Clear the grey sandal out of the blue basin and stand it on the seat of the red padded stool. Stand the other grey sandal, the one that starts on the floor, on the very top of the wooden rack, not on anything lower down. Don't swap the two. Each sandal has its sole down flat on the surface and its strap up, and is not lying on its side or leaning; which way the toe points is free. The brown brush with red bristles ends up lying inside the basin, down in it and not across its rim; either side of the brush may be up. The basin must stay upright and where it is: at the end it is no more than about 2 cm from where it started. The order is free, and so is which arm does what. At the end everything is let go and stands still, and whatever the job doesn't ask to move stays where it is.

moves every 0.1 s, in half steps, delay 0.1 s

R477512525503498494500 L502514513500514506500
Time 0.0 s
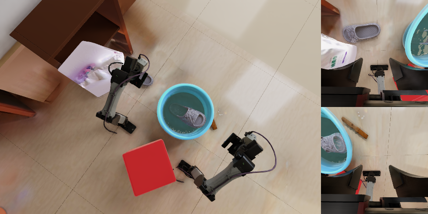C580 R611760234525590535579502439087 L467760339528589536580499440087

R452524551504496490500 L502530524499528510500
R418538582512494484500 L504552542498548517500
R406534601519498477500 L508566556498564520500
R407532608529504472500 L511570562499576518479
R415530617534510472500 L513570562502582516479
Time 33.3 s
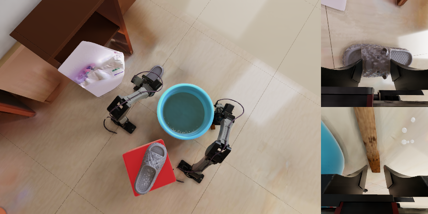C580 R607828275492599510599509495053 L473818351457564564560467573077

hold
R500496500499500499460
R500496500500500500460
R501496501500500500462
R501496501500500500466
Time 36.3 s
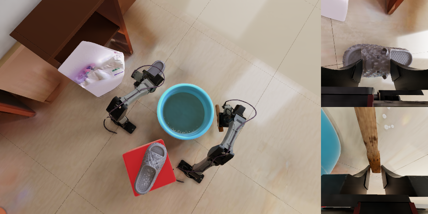C580 R616814270492599508600508495035 L475803354457564564560467573076

R499496501
R499496501
R499496501
R499496501
R499496501
R499496501
R499464501507506498490 L516506518496512499490
R499432501514512497490 L532510536493524496490
R496382502522514488490 L560516567486544492490
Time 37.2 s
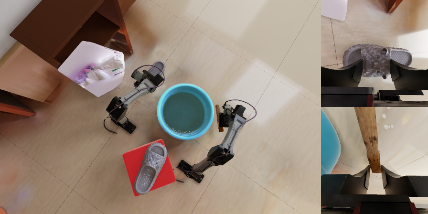C580 R616813269492599509600508495035 L475803355459565564561468572076

R493344504528514479490 L588520596483560489490
R466332510527504474490 L609526618481576488490
R441340510522494471490 L620536623483586489490
R397384513512482481490 L619536622490594490490
R368420521503476491490 L620530621497598489490
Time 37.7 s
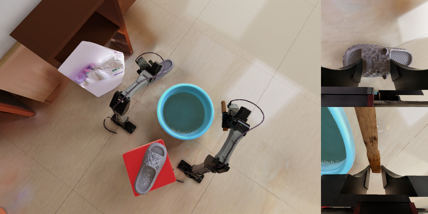C580 R612783271506596528600495495035 L487805372484575564581473553076

R352456523496474502490 L613520619508600488490
R351474525495474506490 L607512620518600490490
R354508522489478509490 L597516613525596488490
R356532522488480510490 L593520609529594489490
R375574523482486510490 L581534592528580488490
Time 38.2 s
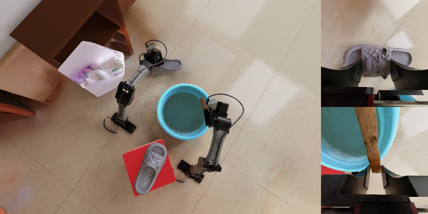C580 R581775276498596528598497518035 L500809393519575564595470506076

R393616521475492509490 L573546577528570488490
R416648523475498506490 L563550550522552488490
R430662536480502506490 L554548536517538488490
R446674543485504505490 L545528528515526487490
R455678545490504505490 L536516523514518488490
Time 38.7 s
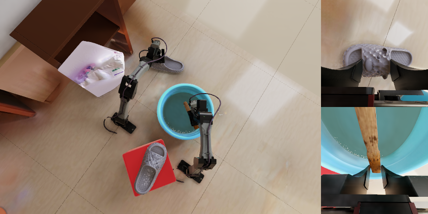C580 R561798274492599507596506526035 L507817403540569560592469475076

R463658542496504504490 L530516517510514490514
R470636541 L527516517508512491512
R476606538504502504490 L527510517510510490511
R480590530504502504490 L526506519511510488500
R482568525 L525500518512508490500
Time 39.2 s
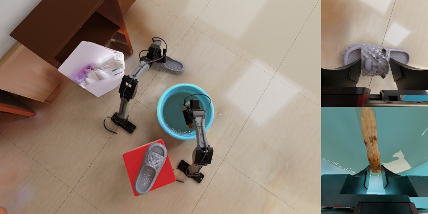C580 R559818277492600505596507525035 L508816404542567561591468472086

R482554516 L520500516512506490500
R482544513 L517500514515504490500
R483540509 L517500511518502490500
R483540506 L513504504521500489500
R483540503 L510498501522498488500
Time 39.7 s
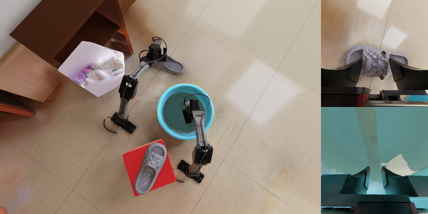C580 R558821279491599507597507525035 L510815407545560566589467469086

R486534500 L510488501525496488500
R492520500 L509470505529494486500
R496506502 L509464505533490485500
L509466503536488485500
L509468503536488485500
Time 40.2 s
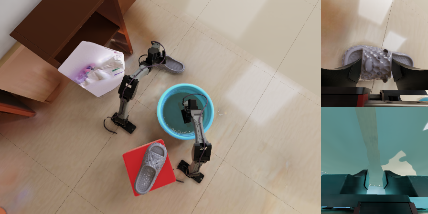C580 R557826279490599506597508525035 L509818406546553572589466468086

L509468503536488485500
L504468501536488485500
L501472499536488485500
L501476496533488485500
L498480493532488486500
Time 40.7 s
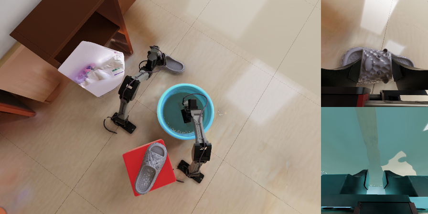C580 R557826280490599506597508525035 L509818406544537582588466467086

L500484492528488488500
L498488490527488489500
L500492489524490489500
L501496487522492491500
L502498489518494492500
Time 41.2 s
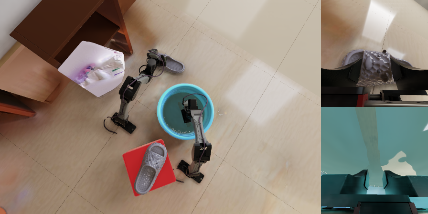C580 R556826280490599506597508525035 L508815406540523588589466468086

L504504487514496494500
L504512487510498495500
L505520486506498497500
L505524486
L505528483
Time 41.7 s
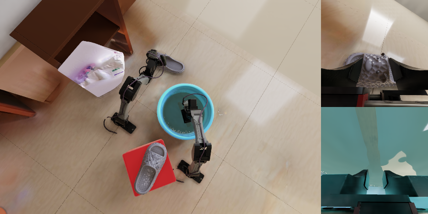C580 R556826280490599506597508525035 L508812406539515591588466468086

L505528486
L505522489
L504508496
L503506497
L503506497
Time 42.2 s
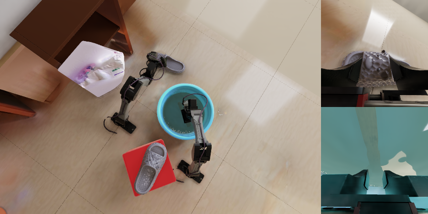C580 R556826280490599506597508525035 L508814405538514591588466468086

L501506499
L500506497
L500504497
L500504497
L501504499
L501504499
L501504499
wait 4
R501500499500500500526 L497500494
R501500499500500500526 L495498490
R501500499500500500524 L494498486
L492496482
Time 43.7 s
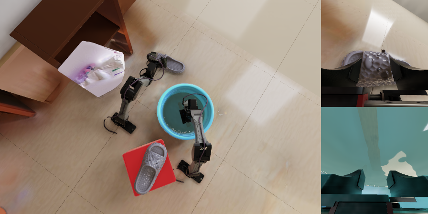C580 R556826280490599506597508525059 L508815404539514591588466468086

R501472499 L492498485
R500446500 L494498489
R500400503506500500500 L494498492
R500362508513500498500 L494498492
R500334503518500501513 L494498492497500503460
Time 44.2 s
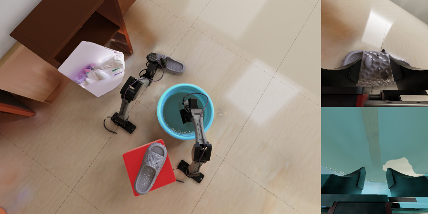C580 R556818280490599505597509524059 L508815403539513591588465468087

R501314496523500499513 L494496492497500503460
R500310492527500501517 L494498495497500503460
R501318487527500501509 L494498497497500503460
R501346482521500501511 L497498500497500503460
R501370482518500501506 L497496500497500503460
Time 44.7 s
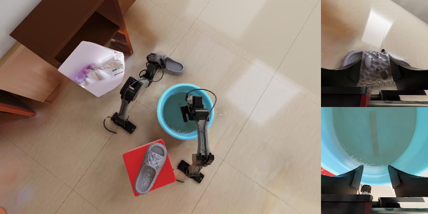C580 R556789283490597520597505526081 L508815402539514591588465468083

R501416479513500501500 L497472500
R501450482507500501500 L497446503
R501474484 L499414504
R500474494507500501500 L502384507507500498490
R500474500510500501500 L505388513512500493490
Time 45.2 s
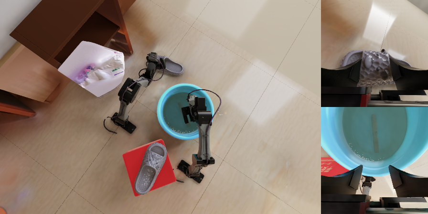C580 R556779281490597522597504526086 L507814400538523590590468470083

R501474501510500501500 L511392521519500488490
R500474503510500501500 L515400528524500484490
R500474503510500501500 L515404531524500484490
R501480501508500500500 L518398533526500481490
R501490499 L518394533529498481490
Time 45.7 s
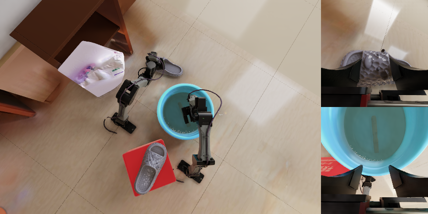C580 R556776281489596525597504526086 L505813398537529588591470472083

L517400532528498482490
R502506504 L512416525524498484490
R500510503 L509434517519500485490
R500508503 L506456511515500490490
R501508501 L503474508510500493490
